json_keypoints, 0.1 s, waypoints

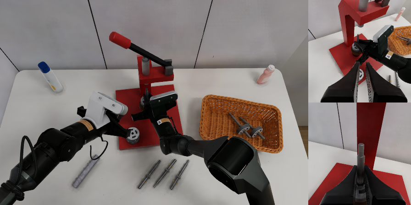R 455 19 129, 91 35 -24, 36 -93 -1, 10. L 318 100 279, 63 -46 -62, -50 -85 12, 10. Camera 6 5 927, 47 -1 -88, -2 -100 0
{"right": {"points": [346.1, -22.9, 157.8, 449.3, 33.3, 129.3, 460.2, 5.1, 129.0]}, "left": {"points": [242.0, 156.2, 353.2, 310.7, 87.8, 281.0, 325.7, 113.2, 277.3]}}

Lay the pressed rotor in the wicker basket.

{"right": {"points": [344.4, -32.5, 192.0, 451.0, 18.6, 169.3, 458.1, -0.1, 169.0]}, "left": {"points": [241.0, 144.8, 332.7, 300.1, 77.6, 251.3, 315.8, 103.8, 246.9]}}
